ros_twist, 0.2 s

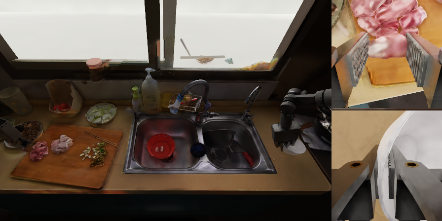R 477 -611 217, -2 -43 -90, -9 -90 43, 5. L 445 662 261, 0 0 -100, -28 -96 0, 36. Base. Camera 61 -3 938, 68 0 -73, 0 -100 1

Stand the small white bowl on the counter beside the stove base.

right_twist: {linear: {x: -0.002, y: 0.001, z: -0.021}, angular: {x: 0.00, y: 0.00, z: 0.00}}
right_gripper: {position: 0.000}
left_twist: {linear: {x: 0.000, y: 0.000, z: 0.000}, angular: {x: 0.00, y: 0.00, z: 0.00}}
left_gripper: {position: 0.030}
cmd_vel: {linear: {x: 0.000, y: 0.000}, angular: {z: 0.00}}
